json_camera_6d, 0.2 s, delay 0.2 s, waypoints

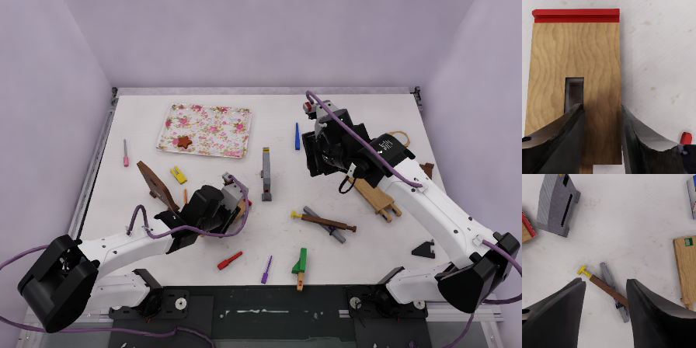R 139 -32 846, -24 -18 95, 94 -30 18, 38. L -99 124 982, 42 -12 90, 75 60 -27, 34. Camera 952, 0 -53 -85
{"right": {"position": [0.139, -0.032, 0.846], "rotation": [-0.254, -0.937, -0.240, 0.936, -0.301, 0.184], "gripper": 0.038}, "left": {"position": [-0.099, 0.124, 0.982], "rotation": [0.502, -0.793, -0.344, 0.754, 0.596, -0.275], "gripper": 0.034}}

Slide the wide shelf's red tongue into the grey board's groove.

{"right": {"position": [0.140, -0.031, 0.846], "rotation": [-0.258, -0.937, -0.237, 0.934, -0.304, 0.185], "gripper": 0.038}, "left": {"position": [-0.084, 0.122, 0.967], "rotation": [0.609, -0.677, -0.414, 0.541, 0.736, -0.408], "gripper": 0.000}}
